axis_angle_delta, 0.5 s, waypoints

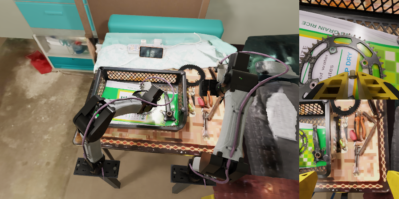R 278 -276 304, 49 -2 -87, 0 -100 2, 94. L 368 19 64, 67 6 -74, 15 -99 6, 11. Camera -167 -31 922, 53 3 -85, 7 -100 1

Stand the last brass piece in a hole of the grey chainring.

right position: 0.0 0.0 0.0
left position: -2.4 -0.4 1.4; rotation: -0.12 0.98 -0.19 26.6; gripper: 0.6
